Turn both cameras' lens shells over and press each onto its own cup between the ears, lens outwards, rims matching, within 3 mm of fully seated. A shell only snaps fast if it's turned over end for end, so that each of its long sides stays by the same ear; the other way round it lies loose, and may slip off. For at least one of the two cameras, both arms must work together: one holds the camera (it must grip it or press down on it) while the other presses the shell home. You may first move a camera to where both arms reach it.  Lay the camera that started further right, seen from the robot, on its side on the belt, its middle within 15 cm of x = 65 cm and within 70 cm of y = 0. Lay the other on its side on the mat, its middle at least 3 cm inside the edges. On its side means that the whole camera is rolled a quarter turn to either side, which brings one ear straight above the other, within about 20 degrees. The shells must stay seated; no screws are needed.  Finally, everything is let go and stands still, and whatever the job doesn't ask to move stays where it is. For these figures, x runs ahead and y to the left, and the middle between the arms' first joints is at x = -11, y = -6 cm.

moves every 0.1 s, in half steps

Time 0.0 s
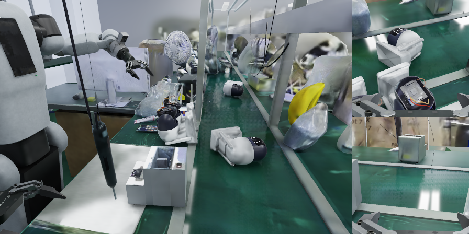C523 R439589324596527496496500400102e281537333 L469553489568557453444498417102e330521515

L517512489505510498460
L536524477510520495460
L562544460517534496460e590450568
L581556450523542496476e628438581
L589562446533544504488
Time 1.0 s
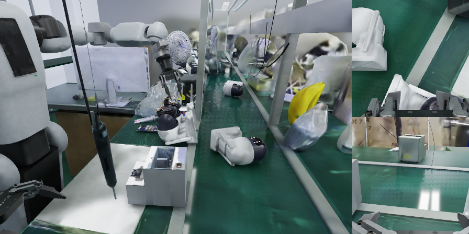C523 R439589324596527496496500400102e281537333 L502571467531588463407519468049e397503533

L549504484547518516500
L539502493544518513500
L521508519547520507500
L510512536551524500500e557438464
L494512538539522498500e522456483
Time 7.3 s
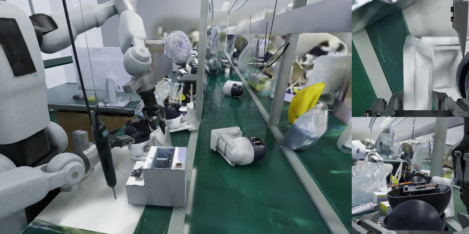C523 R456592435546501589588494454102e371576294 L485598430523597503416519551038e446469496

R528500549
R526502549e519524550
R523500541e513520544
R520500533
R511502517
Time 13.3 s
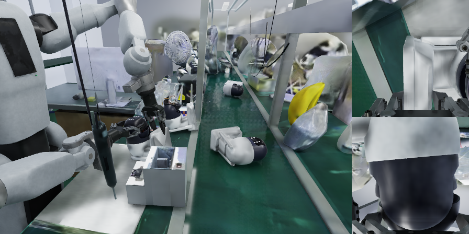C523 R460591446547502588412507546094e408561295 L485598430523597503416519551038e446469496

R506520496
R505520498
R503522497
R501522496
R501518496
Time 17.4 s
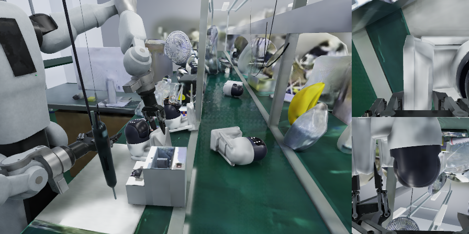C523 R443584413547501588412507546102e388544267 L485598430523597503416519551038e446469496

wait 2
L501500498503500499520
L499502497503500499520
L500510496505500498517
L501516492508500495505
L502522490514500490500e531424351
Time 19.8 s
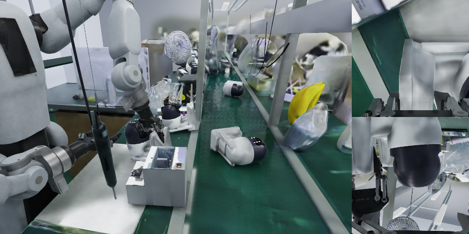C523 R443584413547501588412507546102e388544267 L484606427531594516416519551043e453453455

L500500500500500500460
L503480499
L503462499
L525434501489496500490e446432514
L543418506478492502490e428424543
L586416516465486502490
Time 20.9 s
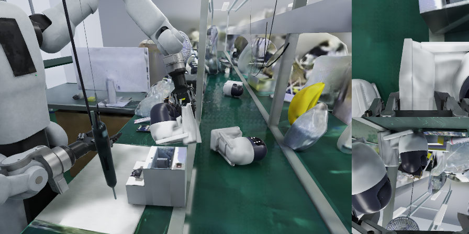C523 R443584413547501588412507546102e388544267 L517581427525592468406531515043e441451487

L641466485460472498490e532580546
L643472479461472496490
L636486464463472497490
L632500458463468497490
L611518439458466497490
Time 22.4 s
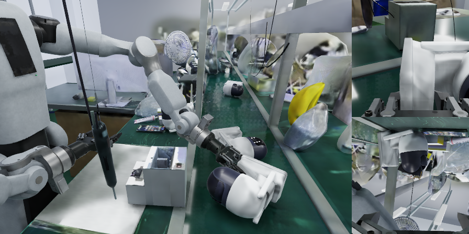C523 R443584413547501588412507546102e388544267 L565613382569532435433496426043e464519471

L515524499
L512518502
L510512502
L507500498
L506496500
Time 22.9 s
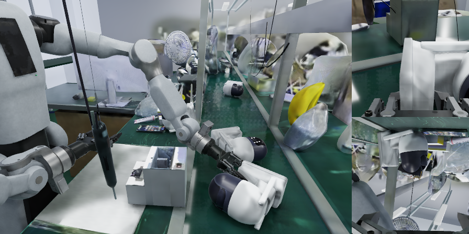C523 R443584413547501588412507546102e388544267 L566618382570531435433497426043e465521462

L504496500
L504496500
L504494500
L504496501
L504496501
L504496501
L502496501
L502496501
L502496501
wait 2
L500496500498500499515
L497498501498500499515
L478490517498500499512
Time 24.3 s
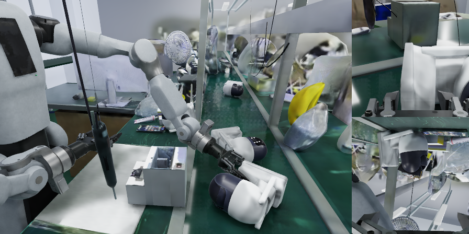C523 R443584413547501588412507546102e388544267 L567615382571529435433497426054e465519464

L454490536
L434490554504500506500
L422488558508502507500
L421480573527504514500
L424480587545506522500
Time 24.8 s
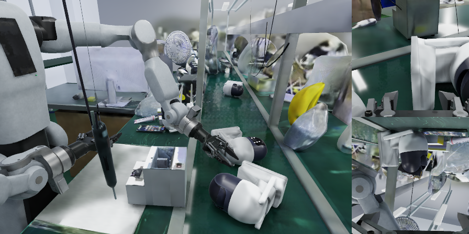C523 R443584413547501588412507546102e388544267 L554609400568542440433504426056e463499477

L433464592552508522500
L431470596552510522500
L437474604549512518500e453396538
L442474608547514518500e450412537
L447474610541514516500
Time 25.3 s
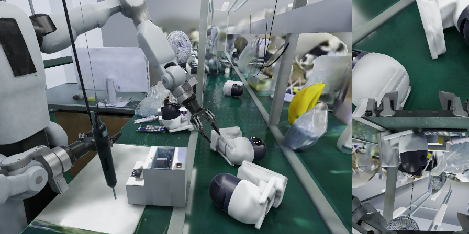C523 R443584413547501588412507546102e388544267 L540599426554574460424523439056e453468485

L452470608537514514500
L454474615536516514500
L457474614534518513500
L457474618536516514500e459456512
L460472617537516514500e463460507
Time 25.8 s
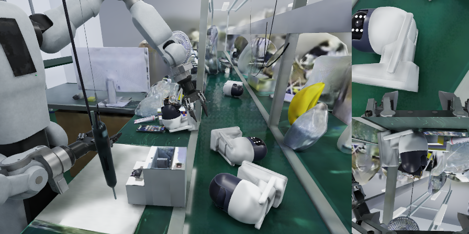C523 R443584413547501588412507546102e388544267 L530590454540589479413530461056e442452486

L460472615537516514500
L462470618539516515500
L461468620542514514500
L461466620544514514500
L455468618547516518500e489472466
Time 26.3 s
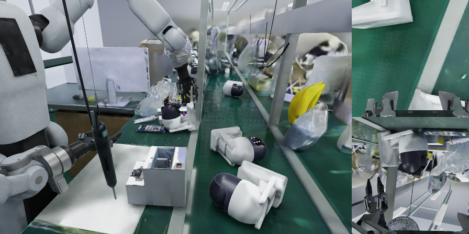C523 R443584413547501588412507546102e388544267 L520581484527596508405528486056e437442479

L455468618549514518500e494478466
L462474595539510515500
L468478578532510512500
L478490545518504509500
L487500517505500504500
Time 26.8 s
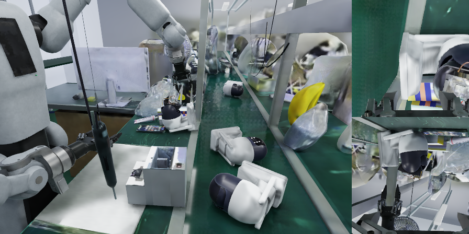C523 R443584413547501588412507546102e388544267 L514575501520593530402521501056e436438472

L495504507
L495504507
L495504507
L495504507
L496504505
L497504503
L497502503
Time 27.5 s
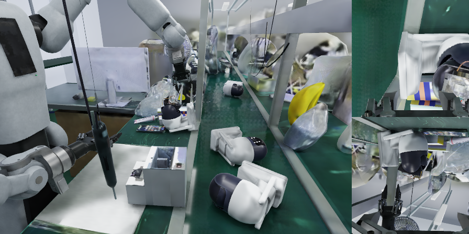C523 R443584413547501588412507546102e388544267 L513575502519593531402520501056e437438472

hold
hold
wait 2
L511518506502498501492
L521534512502498501492
L533554515500498500495
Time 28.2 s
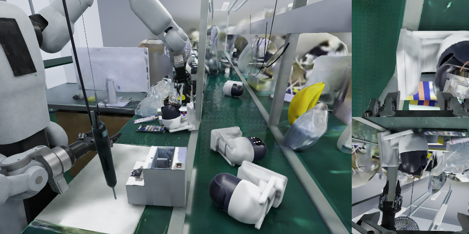C523 R443584413547501588412507546102e388544267 L515581505518593532402519500049e440442472

L542560518500498500500
L532558518
L526548516
L519540512
L514538509e516534519
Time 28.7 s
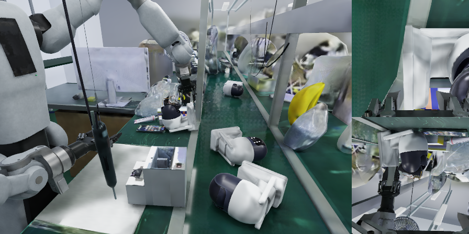C523 R443584413547501588412507546102e388544267 L520593509517593533402519499049e449453474

L512530507e512528519
L511524506
L511510500
L505502498
L504498495
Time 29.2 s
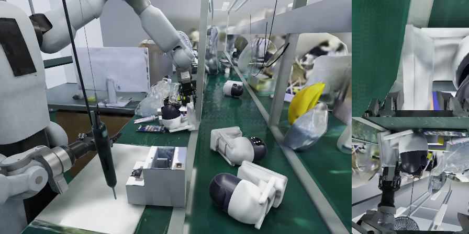C523 R443584413547501588412507546102e388544267 L521598511518593533402519499049e451457476

L504498495
L504498495
L504498495
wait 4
L502500501500500500460
L500500500500500500460
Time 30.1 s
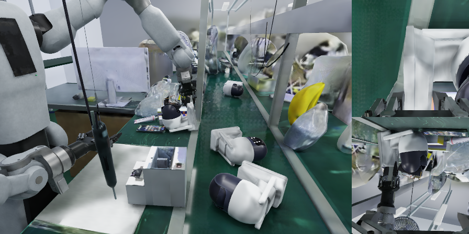C523 R443584413547501588412507546102e388544267 L522598510518593532402519499038e451457476

L500500500500500500463
L500500500500500500464
L500502500500500500464
L500502500500500500464
R500500504509500521500 L499490491
R502498507520502544500 L497478480
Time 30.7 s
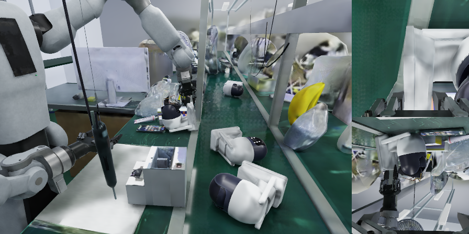C523 R443585413547502588412500547102e388544267 L522598510518593532402519499037e451457476

R499494513532502563500 L495462464
R499490519539502577500e483518504 L491452456
R499490519540502581500e474522505 L477458438502510501490
R500492517540502581500 L466468427502516501490
R501494513540504581500 L447486414504522501490e470460489
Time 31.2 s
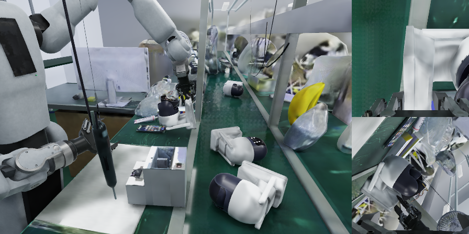C523 R443584417547507588446423534102e385548269 L517588495521592532402520507037e445446470

R501494515539504583500 L438496410504526501490e472464489
R497492518539504583500 L430504403501522503490
R499490519538504581500e472528511 L429502407501520503490
R499492519540506581500e467534513 L432500408501518503490
R503492516539510583500 L432500410501514503490
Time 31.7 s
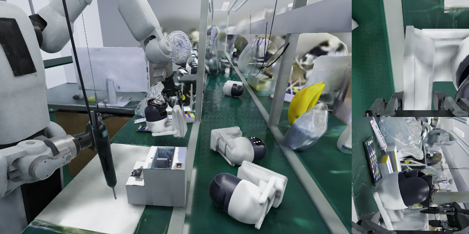C523 R443583420545510589513401505102e380552270 L504588474526592529405519524037e440439466

R500494517537508583500 L432500408502512501490
R499492519537508583500 L432498410502510501490
R500492517537510583500 L440512422501508503490
R500492517537510583500e467536524 L450526434501506503490e513504449
R500492517537512583500e464540527 L469538465e524514449
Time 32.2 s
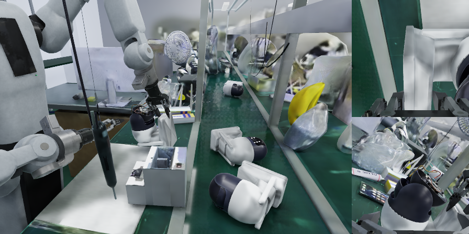C523 R444583424542516589578443473102e376559274 L489590452528592527407519531037e440437457

R503492516536514584500 L485542490
R501494515529510569500 L494536504
R502492511524508554500 L499526504
R502496507513504528500 L501512503e506506483
R501498503504500506500e488510508 Le499498485
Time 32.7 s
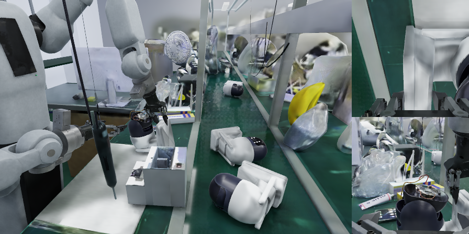C523 R444581426541517590591501458102e371565279 L487598450527592528407518532037e445442452

Re492508505
hold
hold
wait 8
R511512515509502505500
R520522531515502510500
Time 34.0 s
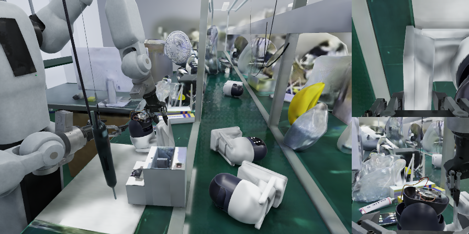C523 R446582429541514590591504458102e371567282 L487598450527592528407518532037e445442451

R532540546523502517500
R541548554529502520500
R544554558526502521500
R544550558523504519500
R540530554517502511500e510538574
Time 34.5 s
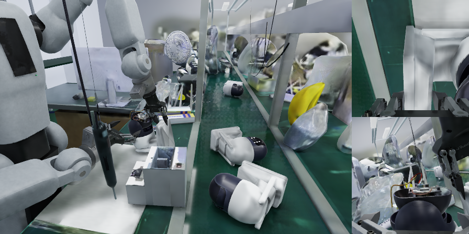C523 R455591443541499591588527461102e375578299 L487598450527592528407518532037e445442451

R532520551511502506500e511530566
R530508546
R524502543
R522498543499500497500
R522498543
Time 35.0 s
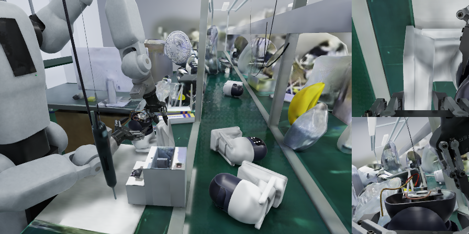C523 R461592454542496591587530461102e379583312 L487598450527592528407518532037e445442451

R518500537501500498500
R515502529
R507502515
R502500505
hold
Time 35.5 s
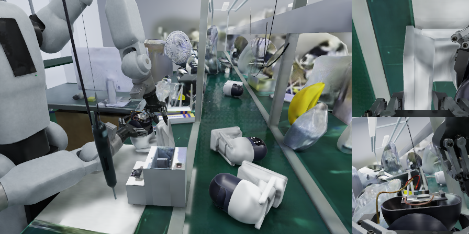C523 R464592459542496591587529461102e382584317 L487598450527592528407518532037e445442451

hold
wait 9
R500500500500500500460
R500500500500500500460
R500500500500500500460
R500500500500500500460
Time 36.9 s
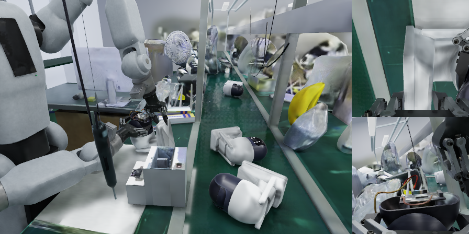C523 R464592459542496591587529461096e382584316 L487598450527592528407518532037e445442451

R500500500500500500460
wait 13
R492492503499500497490
R483482506497500497490
R470468512494498493490
R462456516493498489490
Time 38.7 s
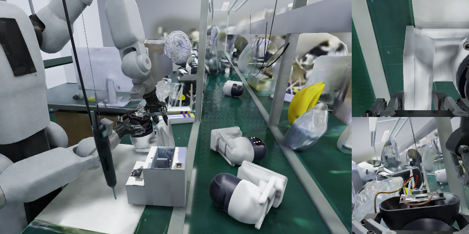C523 R460589461542498591588524460096e382583315 L487598450527592528407518532037e445442451

R462450516481500459490
R466450515469500428490
R470450512465498418490
R472452511464500416490
R472454511464500416490
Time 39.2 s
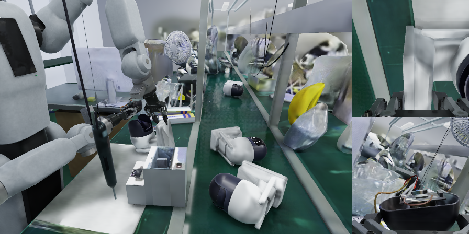C523 R453579464542499591579452463096e391579310 L487598450527592528407518532037e445442451

R470456512464500416490
R477460509462500413490
R480466507462500413490
R488472504461500410490e552466492
R487478506461500410490e552466494
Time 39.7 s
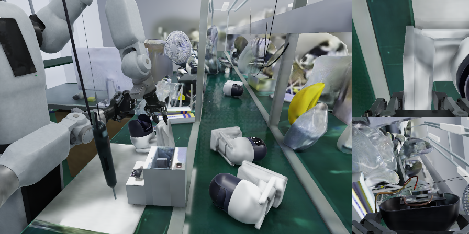C523 R449573465542498591514401491096e405571307 L487598450527592528407518532037e445442451

R492484503463500411490
R492486503464500409490
R500498500464502409490e542468503
R504508500466502410490e522482504
R523526491470506416490
